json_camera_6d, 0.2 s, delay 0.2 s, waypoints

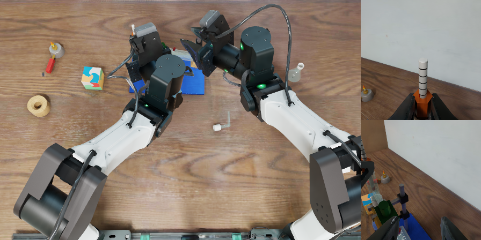R 23 -194 760, -76 -52 39, 64 -73 25, 38. L -102 -189 755, -43 -81 40, 90 -40 17, 15. Camera 906, 1 -32 -95
{"right": {"position": [0.023, -0.194, 0.760], "rotation": [-0.156, -0.440, -0.884, 0.635, -0.730, 0.251], "gripper": 0.038}, "left": {"position": [-0.102, -0.189, 0.755], "rotation": [-0.023, -0.431, -0.902, 0.902, -0.397, 0.167], "gripper": 0.015}}

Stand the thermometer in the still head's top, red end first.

{"right": {"position": [0.023, -0.194, 0.761], "rotation": [-0.155, -0.443, -0.883, 0.641, -0.725, 0.252], "gripper": 0.038}, "left": {"position": [-0.102, -0.189, 0.756], "rotation": [-0.024, -0.422, -0.906, 0.901, -0.403, 0.163], "gripper": 0.037}}
